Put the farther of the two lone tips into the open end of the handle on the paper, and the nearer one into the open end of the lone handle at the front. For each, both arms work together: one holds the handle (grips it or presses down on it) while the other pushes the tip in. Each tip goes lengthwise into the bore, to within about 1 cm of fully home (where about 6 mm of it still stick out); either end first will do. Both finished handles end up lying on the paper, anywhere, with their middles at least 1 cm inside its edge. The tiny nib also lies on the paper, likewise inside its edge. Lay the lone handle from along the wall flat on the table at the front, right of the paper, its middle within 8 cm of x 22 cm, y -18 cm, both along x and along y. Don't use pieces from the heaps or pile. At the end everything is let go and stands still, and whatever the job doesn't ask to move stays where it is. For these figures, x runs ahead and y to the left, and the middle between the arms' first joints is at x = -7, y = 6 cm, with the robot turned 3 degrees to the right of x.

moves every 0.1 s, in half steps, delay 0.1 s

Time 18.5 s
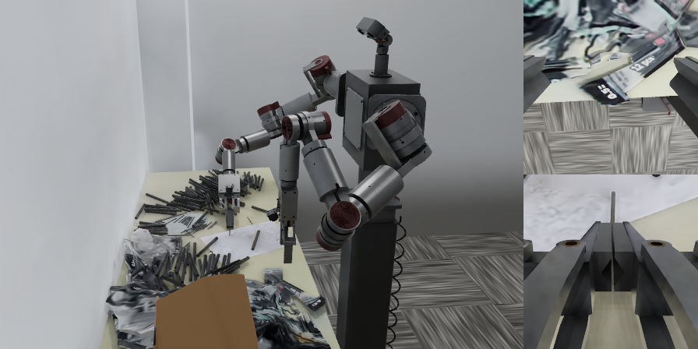C520 R472713692505561421400500494001e514654805 L516677567498600503494497600082e546631529

hold
R500494500
R500488500
R498470500
R498452500
R498438500
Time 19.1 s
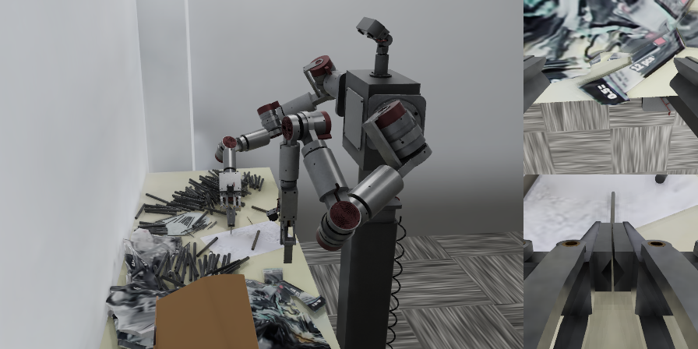C520 R473709691505561421400501494001e513653806 L516677567498600503494497600082e546631529

R496430502
R496444502
R496460502e498496498
R498480502e503504494
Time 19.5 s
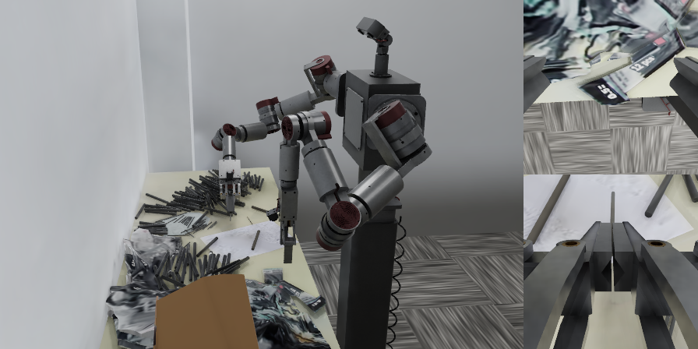C520 R472697692505561421400500494001e510650808 L516677567498600503494497600082e546631529

R500496500
hold
hold
hold
